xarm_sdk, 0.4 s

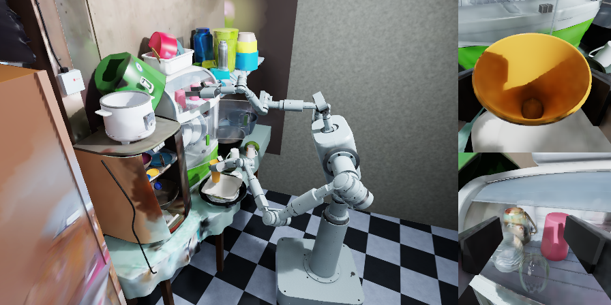R 891 -205 695, 98 -13 -12, -13 -99 0, 75. L 738 -122 235, 56 -63 -54, -74 -67 1, 76. Base. Camera 462 1326 1238, 11 -85 -52, -99 -13 0
right.set_servo_cartesian([890.9, -204.6, 695.2, 179.1, -83.0, -6.7])
right.set_gripper_position(723)
left.set_servo_cartesian([738.5, -121.7, 234.8, 179.0, -57.5, -47.2])
left.set_gripper_position(731)
base.move(0.0, 0.0, 0.0)

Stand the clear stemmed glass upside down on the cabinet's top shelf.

right.set_servo_cartesian([890.9, -204.6, 695.2, 179.2, -83.0, -6.7])
right.set_gripper_position(727)
left.set_servo_cartesian([739.2, -121.0, 229.7, 179.3, -57.9, -47.4])
left.set_gripper_position(693)
